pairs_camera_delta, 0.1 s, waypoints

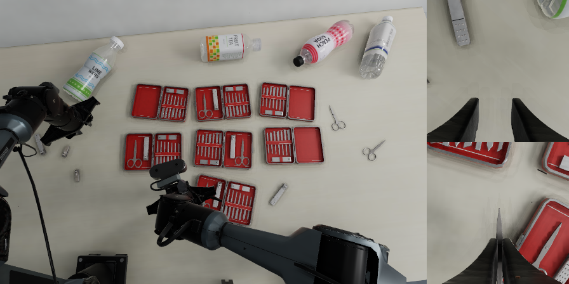R -77 139 640, -4 6 100, 96 -28 5, 5. L -369 -45 682, -12 14 98, 71 -68 18, 28. Camera 702, -1 -24 -97

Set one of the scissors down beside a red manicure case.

R: position x=-32 y=+14 z=-4 rotation rx=+0.4 ry=-0.9 rz=-3.5 grip=-5 | L: position x=-32 y=-9 z=+4 rotation rx=-0.2 ry=-0.8 rz=-2.2 grip=-1
